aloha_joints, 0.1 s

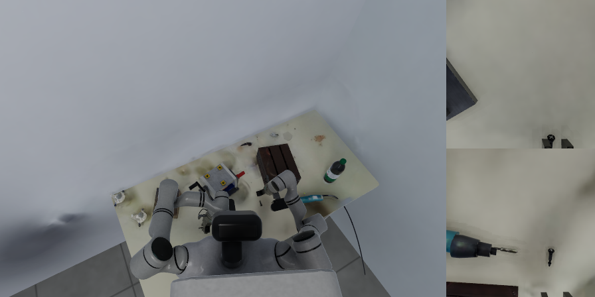R joints 31 109 -95 -102 29 104 197, 356 -195 80, 25 6 -97, -23 97 0, 23. L joints -72 -109 150 85 114 92 174, 214 106 27, -3 26 -97, -100 -8 1, 20. Camera -146 48 1287, 54 -4 -84, -4 -100 2
[-1.249, -1.896, 2.614, 1.482, 1.983, 1.609, 3.031, 0.31, 0.536, 1.908, -1.654, -1.776, 0.505, 1.822, 3.440, 0.36]

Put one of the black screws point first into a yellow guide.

[-1.235, -1.904, 2.632, 1.465, 1.999, 1.589, 3.040, 0.31, 0.536, 1.908, -1.654, -1.776, 0.505, 1.822, 3.440, 0.34]
